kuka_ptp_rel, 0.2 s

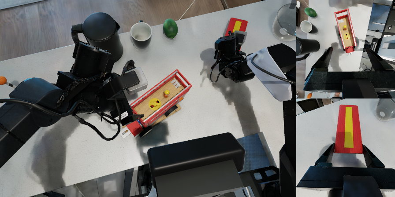R joints 8 131 -68 -34 -36 22, 513 -357 71, 61 -48 -63, -54 -83 12, 76. L joints -42 97 -94 47 -8 38, 310 65 323, 14 -55 -83, -97 -23 -1, 95. Camera 169 52 816, 26 -5 -96, -18 -98 0

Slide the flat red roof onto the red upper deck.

R: PTP_REL {A1 0.91, A2 -1.89, A3 0.37, A4 1.54, A5 4.31, A6 -3.45}
R: GRIP(34.7)
L: PTP_REL {A1 3.06, A2 -1.04, A3 -0.92, A4 6.98, A5 -2.62, A6 7.02}
L: GRIP(96.3)
